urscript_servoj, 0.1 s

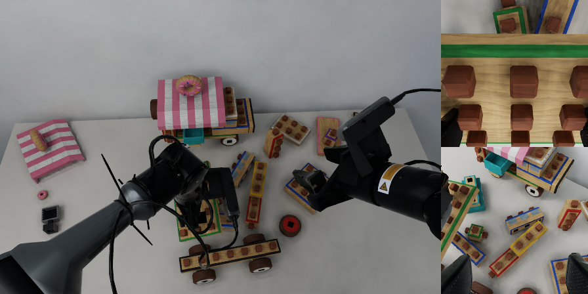R joints 26 61 -71 5 57 -9, 264 -148 341, 62 39 -68, 55 -84 2, 61. L joints -41 102 -83 8 65 37, 305 65 139, 20 1 -98, -97 -14 -20, 77. Camera 14 15 800, 54 -3 -84, -5 -100 0
servoj([0.4553, 1.0577, -1.2416, 0.0916, 0.9926, -0.1495]) # right
rq_move(98) # right
servoj([-0.7088, 1.7858, -1.4407, 0.1385, 1.1431, 0.6491]) # left
rq_move(57) # left

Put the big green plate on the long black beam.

servoj([-0.7754, 1.7940, -1.4281, 0.1833, 1.1449, 0.7725]) # left
rq_move(161) # left
